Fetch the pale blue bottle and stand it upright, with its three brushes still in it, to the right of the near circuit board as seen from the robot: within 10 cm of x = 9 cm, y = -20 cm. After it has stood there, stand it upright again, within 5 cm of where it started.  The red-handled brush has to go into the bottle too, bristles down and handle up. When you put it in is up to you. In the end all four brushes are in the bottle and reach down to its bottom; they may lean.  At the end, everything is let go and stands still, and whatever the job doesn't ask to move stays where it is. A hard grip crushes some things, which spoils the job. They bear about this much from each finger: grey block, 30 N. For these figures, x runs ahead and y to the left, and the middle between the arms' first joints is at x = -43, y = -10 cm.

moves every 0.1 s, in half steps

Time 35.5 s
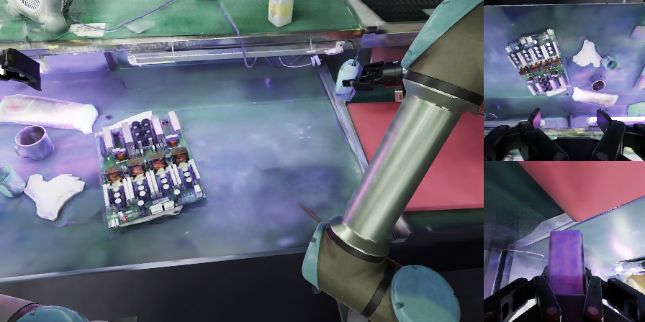C553 R584676466424547544448495415054 L402597364497587549400501492087

R468500392500518500490
R442498404500516500490
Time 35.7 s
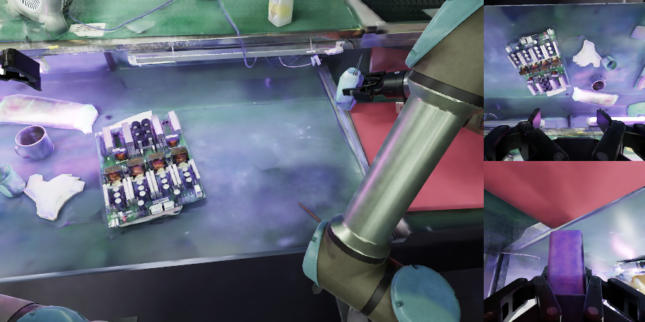C553 R582676456426547548443495418054 L402597364497587549400501492087

R405498421500516502490
R383498429500516502490
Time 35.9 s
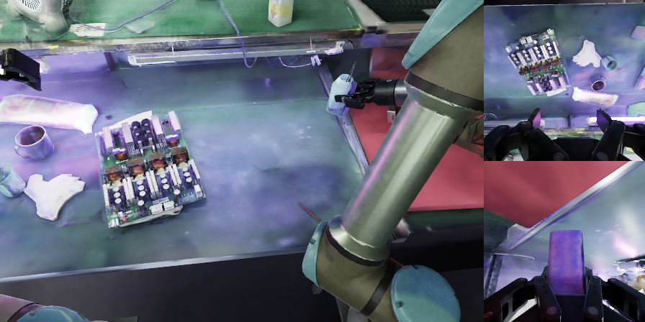C553 R573676449429547552439495421054 L402597364497587549400501492087

R370498436502518502490
R370500436500518500490
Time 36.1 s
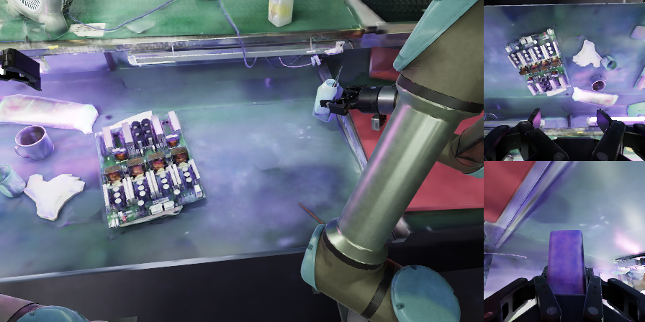C553 R565676445431547555436495424054 L402597364497587549400501492087

R371500434500518500490
R371500434500516500490
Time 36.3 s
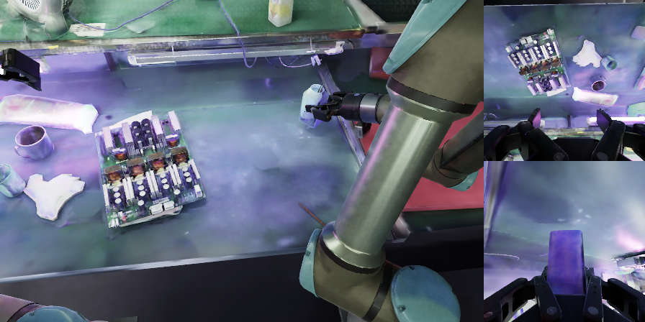C553 R553676439434547559431495427054 L402597364497587549400501492087

R371500434500516500490
R373504434500516500490
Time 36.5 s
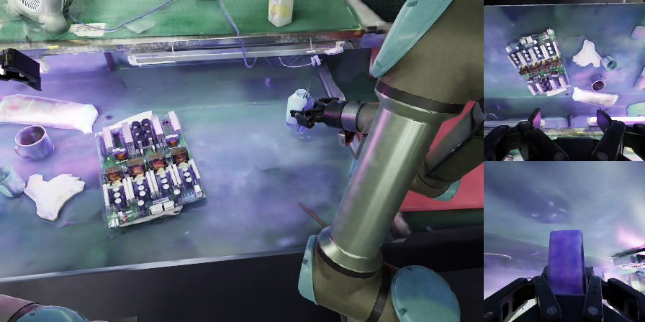C553 R542675433437547563428496431054 L402597364497587549400501492087

R387512442500516500490
R403522449500514502490
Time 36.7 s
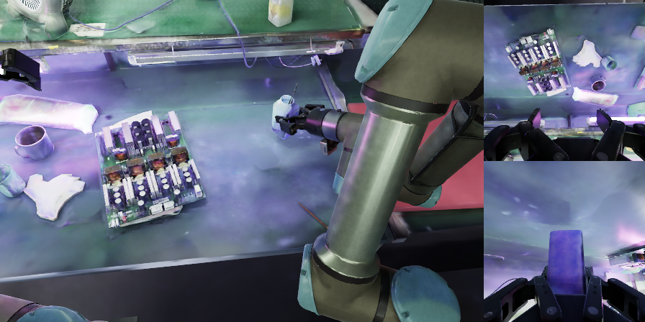C553 R529676426442547567423496436054 L402597364497587549400501492087

R434536466498508502490
R453544475498504502490
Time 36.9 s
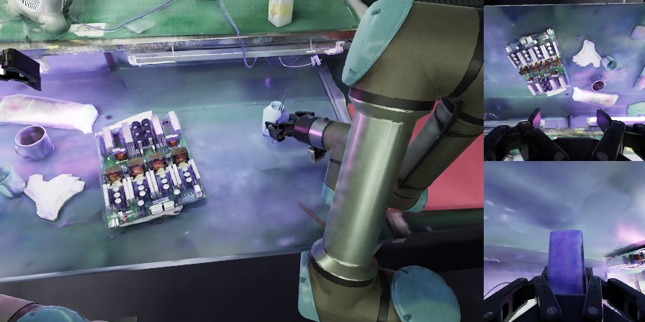C553 R523679423443547568422495438054 L402597364497587549400501492087

R481544489
R489538494
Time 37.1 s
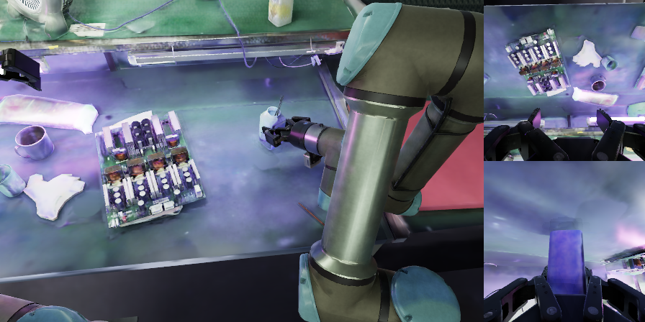C553 R521682422443547568422495438054 L402597364497587549400501492087

R498526500
R498516502
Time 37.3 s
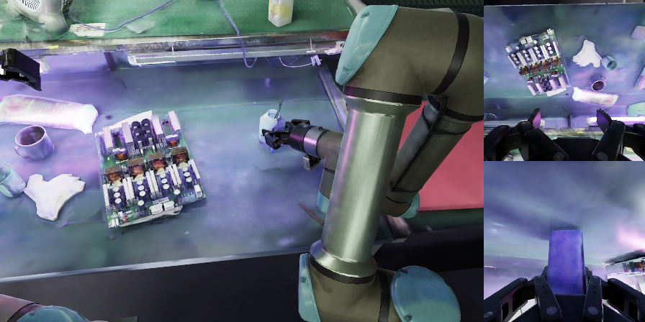C553 R521685422443547568422495438054 L402597364497587549400501492087

R498506500500500500534
R500502498500500500534
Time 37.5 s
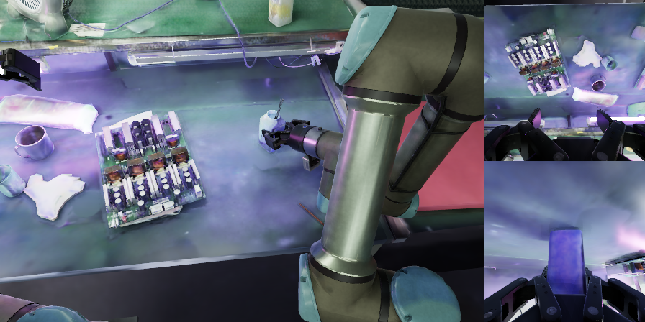C553 R521686422444547568422495438057 L402597364497587549400501492087

R500500498500500500534
R498502498500500500527
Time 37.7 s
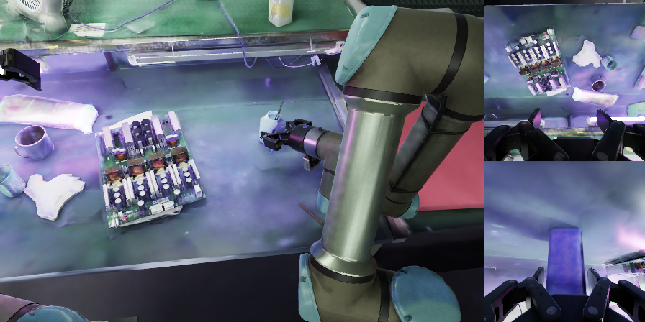C553 R522686422444547568421495438079 L402597364497587549400501492087

R498500500500500500515
hold
